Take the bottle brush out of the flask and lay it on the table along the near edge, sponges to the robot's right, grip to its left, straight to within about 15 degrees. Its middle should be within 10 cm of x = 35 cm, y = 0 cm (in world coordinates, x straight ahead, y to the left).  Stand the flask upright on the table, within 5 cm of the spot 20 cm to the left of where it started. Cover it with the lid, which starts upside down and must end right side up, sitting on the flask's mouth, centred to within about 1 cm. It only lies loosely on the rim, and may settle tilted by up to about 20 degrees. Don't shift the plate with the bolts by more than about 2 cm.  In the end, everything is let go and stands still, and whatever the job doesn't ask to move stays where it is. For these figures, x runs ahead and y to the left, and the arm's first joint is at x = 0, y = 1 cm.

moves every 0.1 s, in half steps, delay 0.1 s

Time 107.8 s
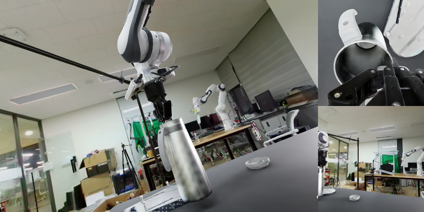C487 R505494386501600499467501595005e563397285

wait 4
R501516498
R501532498
R501536498
R498540506
R494536515
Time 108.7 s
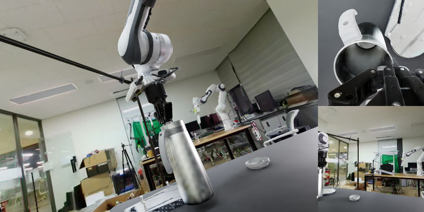C487 R506496386501600498467502595005e562398285

R494526515
R490518520
R489510524
R489504524
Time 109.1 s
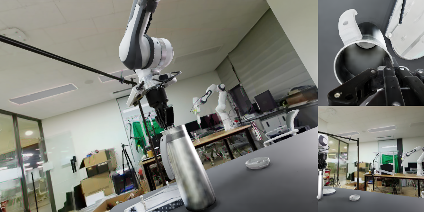C487 R505499386502600498467502594005e562399287

R488504525
R488506525
R491506524
R493510519
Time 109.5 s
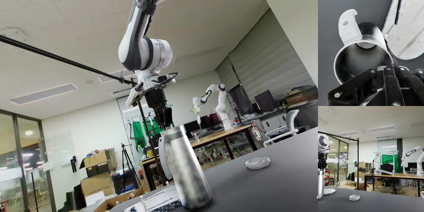C487 R504499388501600499467501594005e561400288

R494512515
R494510515
R495508513
R495504513
